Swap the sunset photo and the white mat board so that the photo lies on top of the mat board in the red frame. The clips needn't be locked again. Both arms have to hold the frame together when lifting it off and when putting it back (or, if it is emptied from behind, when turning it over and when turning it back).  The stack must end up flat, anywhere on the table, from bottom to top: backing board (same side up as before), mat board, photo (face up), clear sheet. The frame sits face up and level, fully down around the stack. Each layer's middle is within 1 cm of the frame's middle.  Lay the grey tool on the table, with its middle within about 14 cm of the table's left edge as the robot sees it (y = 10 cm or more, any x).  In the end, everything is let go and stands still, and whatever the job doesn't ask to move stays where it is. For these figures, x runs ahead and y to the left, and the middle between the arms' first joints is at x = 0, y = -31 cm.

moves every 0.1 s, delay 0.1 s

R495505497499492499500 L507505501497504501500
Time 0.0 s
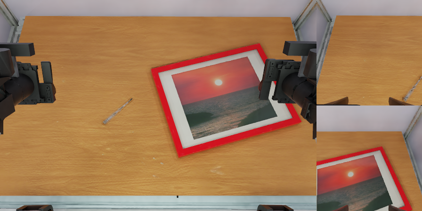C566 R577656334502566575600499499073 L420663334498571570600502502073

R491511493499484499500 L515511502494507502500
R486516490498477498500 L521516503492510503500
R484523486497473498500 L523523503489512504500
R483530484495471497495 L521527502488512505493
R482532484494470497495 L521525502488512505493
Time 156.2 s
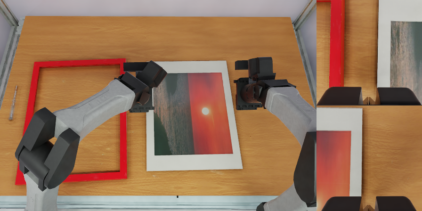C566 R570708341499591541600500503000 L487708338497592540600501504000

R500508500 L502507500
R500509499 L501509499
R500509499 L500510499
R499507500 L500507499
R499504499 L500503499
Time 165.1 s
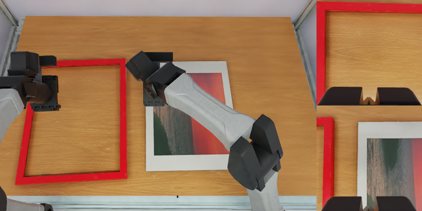C566 R499694338497590543600502502000 L422694333503592539600495504000

R545500498497497502500 L539499504501498498500
R536498501498498501500 L529500503
R535498501498498502500 L528500504
R537500500499497502500 L531501505500497499500
R544502497497497502500 L540502506
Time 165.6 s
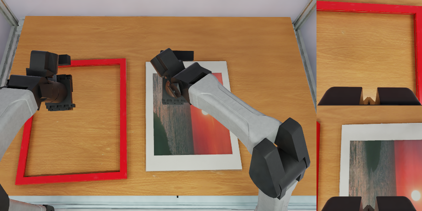C566 R512694339494590543600505502000 L434692333506592540600492504000

R535500500498498501500 L529505505
R535500500498497502500 L528509503498497499500
R537501499499497502500 L531510503498497499500
R544502497498497502500 L539509504
R534501499498497502500 L530509503
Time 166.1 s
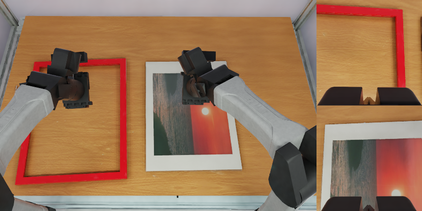C566 R527694339492590542600508501000 L447691335508591541599489503000

R533500499498497502500 L529509504498498500500
R535501498498496503500 L531509505498498500500
R542502497498496503500 L540509504498498499500
R533502499499497502500 L530510501
R531502498499496502500 L529510501498498500500
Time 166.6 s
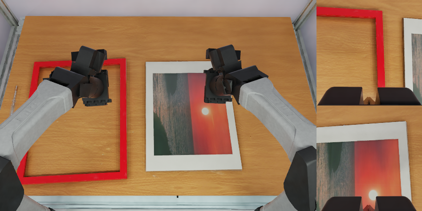C566 R542693340491590542599511500000 L461691337512590542599486502000

R534502497499496503500 L531510502498498500500
R542502497498496503500 L539510502
R533502498499497502500 L530511500497499500500
R530503497499496502500 L529513500497498500500
R532505496499496503500 L531515501498498500500
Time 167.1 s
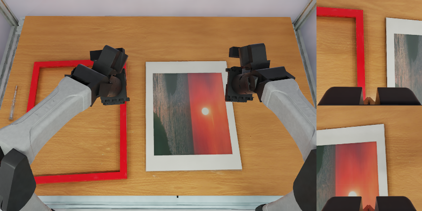C566 R556693341489590542599513499000 L473690338514590542599484502000

R537505497499496504500 L536516502
R532503498499497503500 L530515500
R518510497499496502500 L519521500
R509517496499495502500 L509526500498498501500
R506521495498496502500 L507529500498498502500
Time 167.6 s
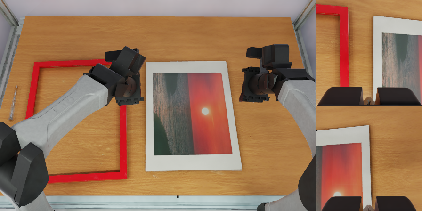C566 R567694342486589543599515500000 L484692339516589542598481502000

R507522493497497501500 L504533496497499503500
R507521494497498501500 L502535492495499504500
R507521493496499501500 L501535490495500504500
R507521493496499501500 L501534489495500504500
R507521494496499501500 L501534489495500504500
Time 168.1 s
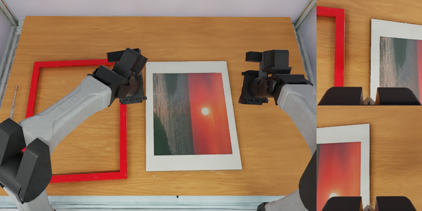C566 R568698342485588544599516502000 L486695341517588544598479503000

R507522493495499501500 L501534489495500505500
R506522493495499501500 L500533489495500505500
R505520493495499501500 L500530489495500505500
R505518493495499501500 L499527489495500504500
R504516493495499501500 L499526490495500504500
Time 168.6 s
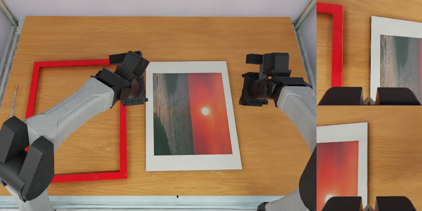C566 R569701342485588545599516502000 L486698341517588544598480503000

R504515493495499501500 L499525490496500504500
R504515493495499501500 L498525490496500504500
R504515493495499501500 L498522490496500504500
R503513494495499501500 L499512494497500503500
R502507496 L500503499
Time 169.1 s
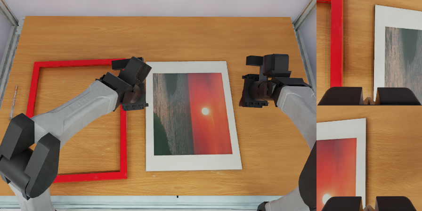C566 R570703341484589542599517502000 L486704338514590540598483503000

R500502498
L500498501
L500498501
L500498501
L501498500
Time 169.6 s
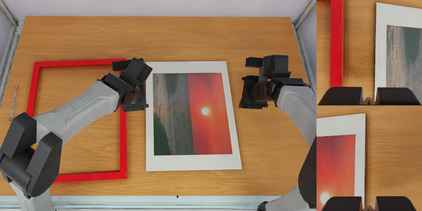C566 R570704341483590541598518503000 L486705338513591540599484504000

L501498501
L501498501
L501498502
L501498502
R500505501 L502503502
R500510501 L503508502
R499514500 L504512502
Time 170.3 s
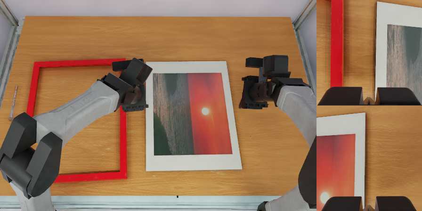C566 R570705341483590541598518503000 L486705338513591540599484504000

R499515499 L503514501
R499513499 L502515498500499500500
R499509500 L500512496
R499508500 L498514494
R499509500 L497517494
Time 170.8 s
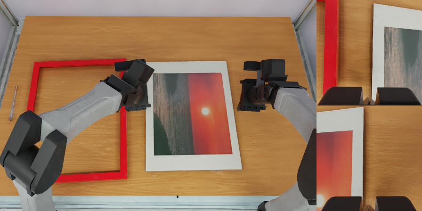C566 R570709340483590540598518503000 L488707340515590542598482504000

R498510500 L497519494
R498510499 L497519493
R498507500 L497515493
R498504500 L497511494
R498503501 L497509495
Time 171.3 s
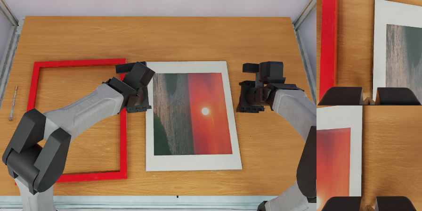C566 R570712340483590540598518503000 L488710340514590541598483504000

R498502501 L497509495
R499502501 L497509495
R499502501 L497508495
R499502500 L498505497
R499502500 L499502499
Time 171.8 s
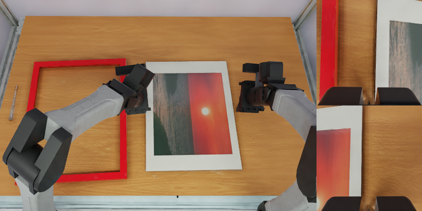C566 R570712340483590540598518503000 L487712339513591540599484504000

hold
hold
R495500500 L505499500
R489499500 L511499500
R485499499 L516498501
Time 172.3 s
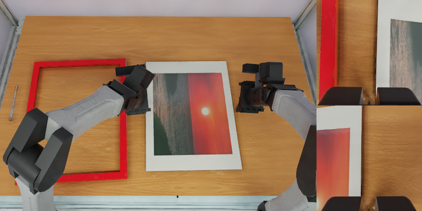C566 R569712340483590540598518502000 L488713338513591540599484504000

R482499499 L518495503
R487498500 L518495504
R487498499 L516495503
R487495500 L516492504500501496500
R487491501501498503500 L516489505500501495500
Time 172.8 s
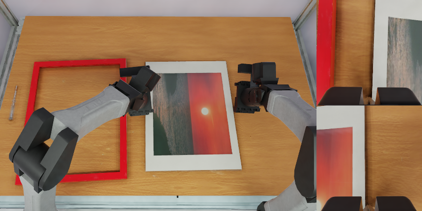C566 R567713340487590540599514501000 L489713338509591541599488505000

R487488502501498503500 L516485505500501495500
R487484502501498503500 L516482506500501495500
R487481502501498503500 L516479505501501494500
R487477505503498504500 L517477505502501494500
R490477508504498504500 L514478505502501494500
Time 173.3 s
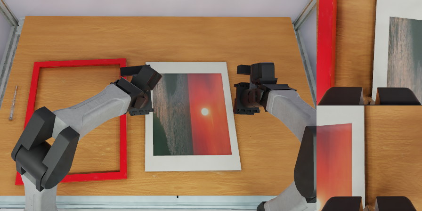C566 R567713338487592537599514500000 L489713338507592539599490506000

R493477509505498504500 L511478505503502493500
R496477510506498504500 L509479504503502493500
R496477511506498504500 L508479504503502493500
R495478510506497504500 L508479504503502493500
R494477510506497504500 L508479504503502493500
R494477511506497504500 L508479503503502493500
R494478511506498504500 L508479503503502493500
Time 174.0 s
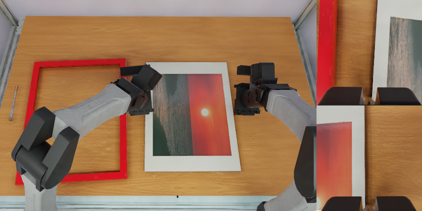C566 R567713337487592536599514500000 L489712338507592539599490506000

R494477511507498504500 L508480503502502494500
R494478512507498503500 L508482503502501494500
R494483510506498503500 L506489502501501496500
R493492505503498503500 L505495501
R494500500 L504498501
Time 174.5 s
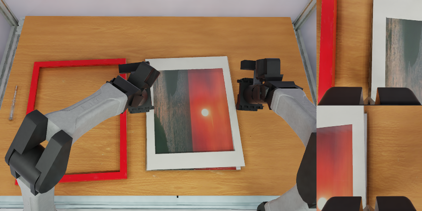C566 R568707340486590541599515502000 L490708338511591541599485505000

R495502499 L505498500
R496502499 L505498500
R496502499 L505498500
R496502499 L505498500
R496502499 L505498500
R496502499 L505498500
R496502499 L505498500
R496502499 L505498500
R497502499 L505498500
R497502499 L504498501
R497502499 L504498500
R496502499 L504499500
R496502499 L503500500
